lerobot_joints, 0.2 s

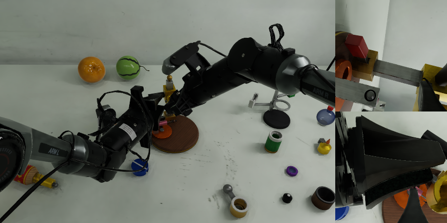R joints 23 129 -107 33 40 -51, 503 0 114, 38 54 -75, 82 -57 0, 42. L joints -26 126 -66 2 -49 -102, 516 41 101, 88 -46 -14, 21 11 97, 25. Camera 18 28 527, 74 -2 -67, -1 -100 1
{"right_j1.pos": 22.7, "right_j2.pos": 129.3, "right_j3.pos": -107.1, "right_j4.pos": 32.6, "right_j5.pos": 40.4, "right_j6.pos": -51.0, "right_grip.pos": 42, "left_j1.pos": -25.5, "left_j2.pos": 126.1, "left_j3.pos": -65.7, "left_j4.pos": 2.4, "left_j5.pos": -49.4, "left_j6.pos": -101.9, "left_grip.pos": 25}

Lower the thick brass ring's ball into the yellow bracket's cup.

{"right_j1.pos": 19.2, "right_j2.pos": 124.1, "right_j3.pos": -101.5, "right_j4.pos": 28.0, "right_j5.pos": 38.8, "right_j6.pos": -47.9, "right_grip.pos": 42, "left_j1.pos": -24.6, "left_j2.pos": 121.8, "left_j3.pos": -57.7, "left_j4.pos": 1.1, "left_j5.pos": -53.5, "left_j6.pos": -101.9, "left_grip.pos": 24}
